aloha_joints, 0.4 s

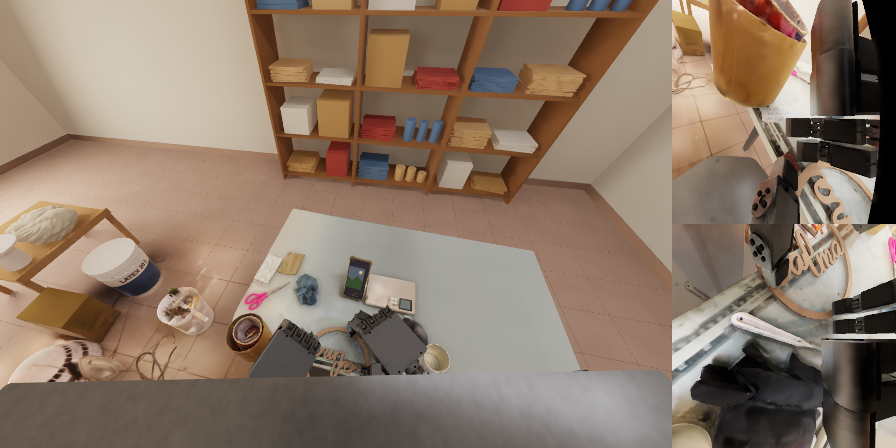R joints 117 -82 -45 49 -70 -79 -23, 213 -88 19, -6 18 -98, -98 19 10, 90, tips -105 -34 153, -157 -124 149, -136 -147 146, -51 -80 43, -34 -101 43. L joints -89 -94 5 47 109 -72 80, 219 130 21, 33 31 -89, 93 8 37, 12, tips -108 65 134, -104 81 126, -75 91 130, -47 84 41, -28 103 41. Torso joints 28. Base. Camera 35 -1 807, 68 0 -74, -2 -100 -1
[-1.557, -1.647, 0.088, 0.821, 1.898, -1.253, 1.404, 0.07, -0.108, 0.065, 0.134, -0.104, 0.081, 0.126, -0.075, 0.091, 0.130, -0.047, 0.084, 0.041, -0.028, 0.103, 0.041, 2.047, -1.429, -0.785, 0.849, -1.226, -1.386, -0.410, 0.55, -0.105, -0.034, 0.153, -0.157, -0.124, 0.149, -0.136, -0.147, 0.146, -0.051, -0.080, 0.043, -0.034, -0.101, 0.043, 0.028, 0.000, 0.000, 0.000]

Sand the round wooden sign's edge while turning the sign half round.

[-1.571, -1.633, 0.082, 0.841, 1.886, -1.235, 1.402, 0.07, -0.108, 0.065, 0.134, -0.105, 0.082, 0.126, -0.075, 0.091, 0.130, -0.047, 0.084, 0.040, -0.029, 0.104, 0.040, 2.139, -1.385, -0.810, 0.928, -1.299, -1.313, -0.379, 0.55, -0.105, -0.031, 0.155, -0.156, -0.124, 0.149, -0.137, -0.147, 0.146, -0.051, -0.080, 0.042, -0.034, -0.101, 0.043, 0.028, 0.000, 0.000, -0.002]
